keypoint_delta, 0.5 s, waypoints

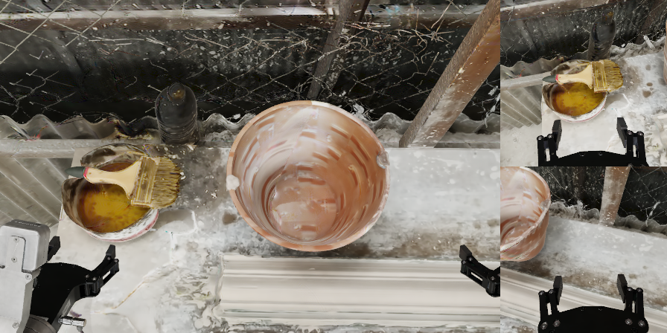R 322 657 165, -21 58 78, 96 -1 26, 71. L -228 667 164, 11 59 80, 99 2 -15, 71. Camera 856, 0 92 40, 100 0 0

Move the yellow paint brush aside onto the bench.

L490511540488510488532503497
